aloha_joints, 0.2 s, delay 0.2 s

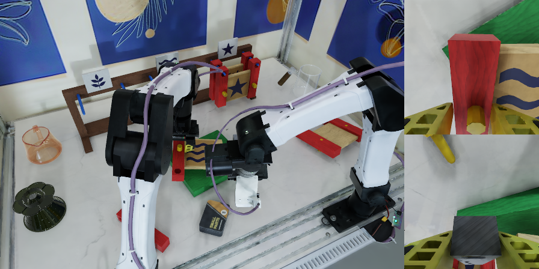R joints 68 106 73 -61 31 -87, 199 -48 67, 44 -25 -86, 41 91 -5, 33. L joints -35 117 100 -73 -5 -13, 329 91 89, 3 8 -100, -36 -93 -9, 32. Camera -200 257 693, 65 -29 -70, -41 -91 0
[-0.610, 2.048, 1.750, -1.277, -0.082, -0.223, 0.35, 1.189, 1.843, 1.267, -1.069, 0.535, -1.519, 0.35]

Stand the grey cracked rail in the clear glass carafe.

[-0.610, 2.048, 1.750, -1.277, -0.082, -0.223, 0.22, 1.084, 1.692, 1.235, -1.117, 0.564, -1.450, 0.00]
